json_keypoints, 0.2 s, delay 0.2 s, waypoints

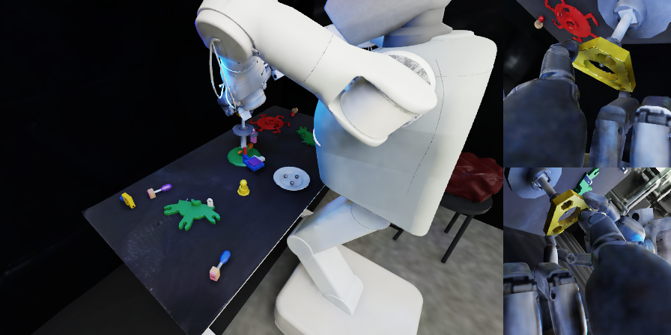R 521 -56 273, -25 53 -81, -94 -34 6, 42, tips -51 -68 202, -48 -121 203, -26 -75 100, -5 -78 93, 13 -85 83. L 508 21 230, 13 -49 -86, 97 25 0, 72, tips -53 57 199, -55 143 199, -25 77 99, -4 79 94, 15 84 84. Camera -80 660 622, 51 -60 -62, -77 -64 0
{"right": {"points": [550.6, -119.8, 369.8, 550.3, -45.2, 270.8, 492.0, -66.0, 274.8], "thumb": [-50.6, -68.3, 202.5], "index": [-48.0, -121.2, 202.6], "middle": [-25.6, -75.4, 100.2], "ring": [-4.6, -77.8, 93.4], "little": [13.5, -84.6, 83.3]}, "left": {"points": [493.0, 80.0, 333.1, 552.6, 32.2, 229.7, 463.3, 9.1, 230.0], "thumb": [-53.1, 57.0, 199.1], "index": [-54.6, 143.3, 199.5], "middle": [-24.6, 76.6, 99.3], "ring": [-4.4, 78.7, 94.3], "little": [14.9, 84.1, 84.1]}}

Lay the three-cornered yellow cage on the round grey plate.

{"right": {"points": [549.4, -120.3, 369.8, 551.7, -45.1, 271.0, 490.9, -66.5, 274.3], "thumb": [-50.5, -68.6, 202.4], "index": [-47.8, -120.6, 202.5], "middle": [-25.7, -75.5, 100.1], "little": [13.4, -84.7, 83.3]}, "left": {"points": [492.9, 79.8, 317.8, 531.9, 26.7, 214.6, 484.7, 14.1, 214.8], "thumb": [-53.3, 56.5, 199.0]}}
